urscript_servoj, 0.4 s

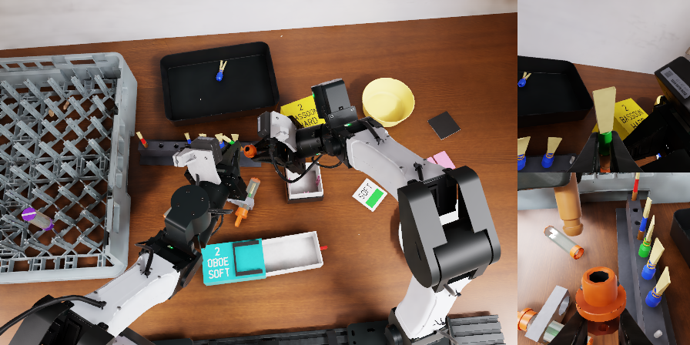R joints 15 109 67 -15 -56 -52, 368 -5 123, 7 88 -47, 100 -8 0, 20. L joints -33 81 26 46 -9 -23, 352 40 193, 89 -42 -16, -33 -86 38, 8. Camera 21 11 915, 36 -2 -93, -8 -100 -1
servoj([0.2593, 1.9022, 1.1650, -0.2702, -0.9756, -0.9039]) # right
rq_move(201) # right
servoj([-0.5842, 1.4188, 0.4582, 0.8059, -0.1632, -0.4063]) # left
rq_move(234) # left

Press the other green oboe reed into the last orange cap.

servoj([0.2736, 1.8702, 1.1382, -0.2590, -0.9673, -0.8994]) # right
rq_move(212) # right
rq_move(249) # left
